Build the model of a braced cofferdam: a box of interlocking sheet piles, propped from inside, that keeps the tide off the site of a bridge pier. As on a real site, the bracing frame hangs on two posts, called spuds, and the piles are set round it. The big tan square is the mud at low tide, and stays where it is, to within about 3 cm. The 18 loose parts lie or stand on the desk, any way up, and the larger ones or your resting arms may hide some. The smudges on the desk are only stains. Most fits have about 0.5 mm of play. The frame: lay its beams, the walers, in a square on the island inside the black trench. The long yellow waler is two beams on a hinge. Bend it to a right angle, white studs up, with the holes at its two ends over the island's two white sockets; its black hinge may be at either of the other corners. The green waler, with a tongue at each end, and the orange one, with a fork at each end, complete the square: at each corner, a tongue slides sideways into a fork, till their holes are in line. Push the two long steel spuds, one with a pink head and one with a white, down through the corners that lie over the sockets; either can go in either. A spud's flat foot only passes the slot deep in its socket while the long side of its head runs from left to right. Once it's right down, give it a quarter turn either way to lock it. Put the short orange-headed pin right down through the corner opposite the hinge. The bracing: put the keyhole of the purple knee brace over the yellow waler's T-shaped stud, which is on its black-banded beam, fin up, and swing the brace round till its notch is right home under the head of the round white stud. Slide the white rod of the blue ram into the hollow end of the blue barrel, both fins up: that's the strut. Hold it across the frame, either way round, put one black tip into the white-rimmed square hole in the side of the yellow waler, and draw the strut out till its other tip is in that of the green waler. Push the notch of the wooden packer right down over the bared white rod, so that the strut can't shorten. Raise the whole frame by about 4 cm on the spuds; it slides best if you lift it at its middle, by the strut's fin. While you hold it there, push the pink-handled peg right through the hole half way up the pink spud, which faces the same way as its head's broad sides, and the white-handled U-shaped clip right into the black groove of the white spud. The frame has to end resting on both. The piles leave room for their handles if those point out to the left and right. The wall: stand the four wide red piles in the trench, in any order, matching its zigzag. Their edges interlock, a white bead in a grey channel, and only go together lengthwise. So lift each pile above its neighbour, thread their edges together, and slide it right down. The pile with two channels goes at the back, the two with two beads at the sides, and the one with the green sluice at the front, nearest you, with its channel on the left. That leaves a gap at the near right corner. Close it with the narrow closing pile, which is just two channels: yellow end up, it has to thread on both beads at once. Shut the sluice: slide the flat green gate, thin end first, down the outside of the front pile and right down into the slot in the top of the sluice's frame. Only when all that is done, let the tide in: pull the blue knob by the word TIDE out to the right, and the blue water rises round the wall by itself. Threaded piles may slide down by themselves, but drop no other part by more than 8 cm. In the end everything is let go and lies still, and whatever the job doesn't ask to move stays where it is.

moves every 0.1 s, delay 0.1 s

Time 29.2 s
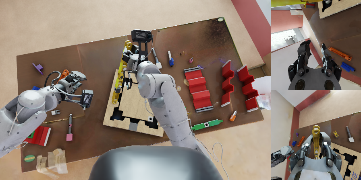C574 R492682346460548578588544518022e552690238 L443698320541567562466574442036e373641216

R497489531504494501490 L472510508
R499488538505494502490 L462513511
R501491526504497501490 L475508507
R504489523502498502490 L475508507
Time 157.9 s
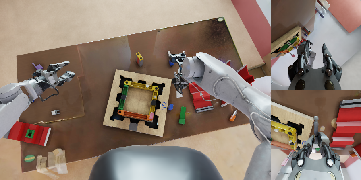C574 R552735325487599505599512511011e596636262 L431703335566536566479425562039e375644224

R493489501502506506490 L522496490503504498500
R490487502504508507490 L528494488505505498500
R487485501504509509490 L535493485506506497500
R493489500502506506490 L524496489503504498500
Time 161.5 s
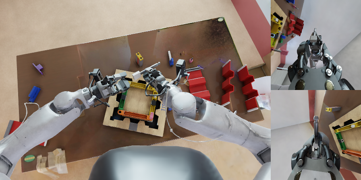C574 R512692328455546577521589460011e611658245 L493690318588503548482410539039e387663232

R494496499501502502490
R496498498
R499498500
R499498500
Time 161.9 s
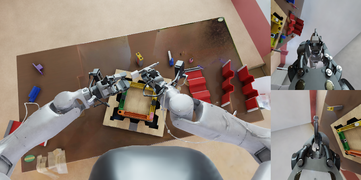C574 R510691328456544578518590460011e610659245 L493690318588503548482410539039e387663232

R499498500
R499498500
R499498500
R499498500
R499498500
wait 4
L508501503
L515502505500499500500
L512500503
L510501502
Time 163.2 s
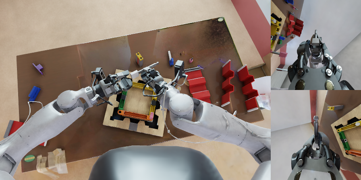C574 R510691328456544578518590460011e610659245 L496690319587503549481410539039e389665234

L510502505
L511501504
L508501503
L505501501
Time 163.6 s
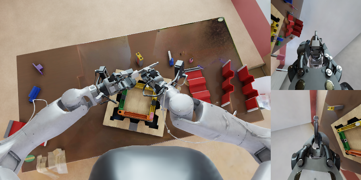C574 R510691328456544578518590460011e610659245 L499690321587503549481410539039e392666236

L505502501
L506502502
L507502502
L507501502
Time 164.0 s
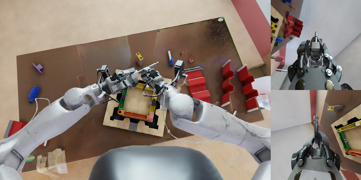C574 R510691328456544578518590460011e610659245 L501690322587503549481410539039e393667237

L504501501
L502501500
L500502499
L501501499
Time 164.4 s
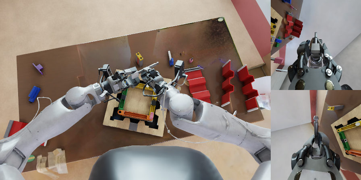C574 R510691328456544578518590460011e610659245 L503690323587503549481410539039e394668238

L501501499
hold
L500502499
L500502499
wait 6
L500500499500500500461
L500500499500500500461
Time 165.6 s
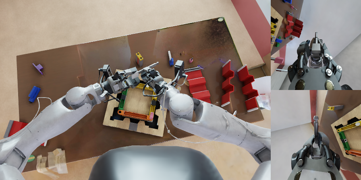C574 R510691328456544578518590460011e610659245 L503691323587503549481410539034e394668238

L500500500500500500473
L500500500500500500473
L500500500500500500473
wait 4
R500500500500500500515
R500500500500500500515
R500500500500500500513
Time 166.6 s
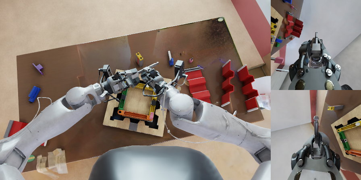C574 R510691328456544578518590460017e610659245 L503691323587503549481410539028e394668238

hold
hold
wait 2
R506494489
R511489479
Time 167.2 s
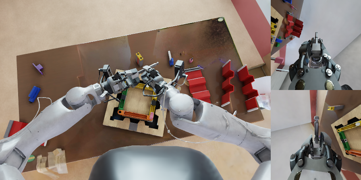C574 R510691327456544578518590460025e611659245 L503691323587503549482410539028e394668238

R522493475499500497500
R529499475499501494500
R530502478498501492500
R529509481497500491500
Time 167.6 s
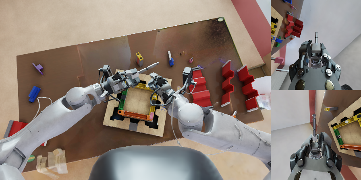C574 R518688318458547578523588459025e618655238 L503691323587503549482410539028e394668238

R532513485498501490500
R534516485497501489500
R522510491498501493500
R522510492498501494500 L499500500500502504490
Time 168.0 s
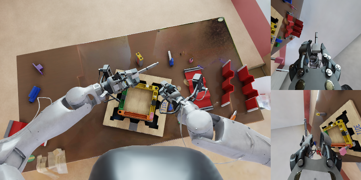C574 R529693312465554576534583456025e624651232 L503691323587503549482410539028e394667238

R527514488498500491500 L498501500500504507490
R534517485497500489500 L497500502501504508490
R522511490498500493500 L499500501501503505490
R522511491498501493500 L498501501501504507490
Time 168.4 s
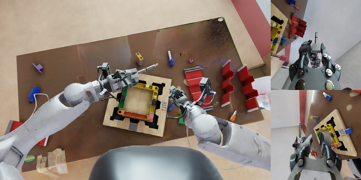C574 R539698308472560575544578454025e627648226 L502691323589510545491409540028e393665240

R526514488497500491500 L497504501501505510490
R533517485497501490500 L495501503502506511490
R522510491498501494500 L497500502502504507490
R521511490497501493500 L496500503502503507490
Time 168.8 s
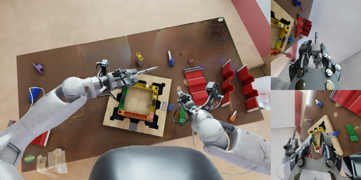C574 R549702304479565573552571452025e630646220 L502692323590521538505408539028e393661242

R526514487497500491500 L496504502501505510490
R533517485497500489500 L496502503501506511490
R522511490498501494500 L497500503501504507490
R521511490498501494500 L498501502501504507490
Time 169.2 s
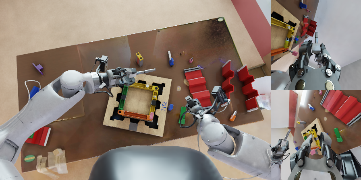C574 R558707299487569571560563451025e632643215 L500693324589532532519409537028e393658245

R526514486497500491500 L497504502501505510490
R533519483496501489500 L497501503502506511490
R521513488497501494500 L498499502502504506490
R521513488497501494500 L498500502501504507490
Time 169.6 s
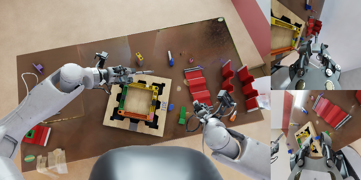C574 R567711296495571570566555449025e633641211 L499695324586543527533412535028e393655248

R527515486497500491500 L497504501501505510490
R533519482496500489500 L498501503502506511490
R522513488497501493500 L499500502501504507490
R522514488497501493500 L498500503501504507490
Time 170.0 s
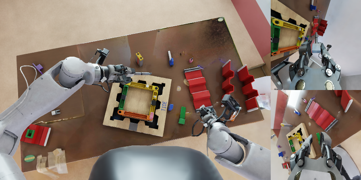C574 R577716291503573568573545448025e634639206 L498696324582553521546417530028e395651252

R528516486497501491500 L496503502501505510490
R535520482496501490500 L497502503502506511490e509493511
R522513488497501494500 L499500502501504506490e507497507
R523513487496501493500 L499500502501504506490
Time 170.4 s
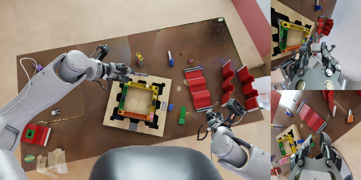C574 R586721287512574566577535447025e634638203 L497697325576563516559423526028e397648256

R528515486497501490500 L497502503501505510490
R534519482496501489500 L497502503501506512490
R522513487497501494500 L499500502501504507490
R522513487497501493500 L498501502501504507490
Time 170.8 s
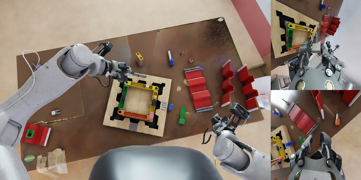C574 R596726283521574564581524446025e635637200 L496698325568572512569431521028e401645259

R528515486497501491500 L496503502501505510490
R534519482496501489500 L496502503502506511490
R523513487497501493500 L498500502501504506490
R522515489497501493500 L497502502501504508490
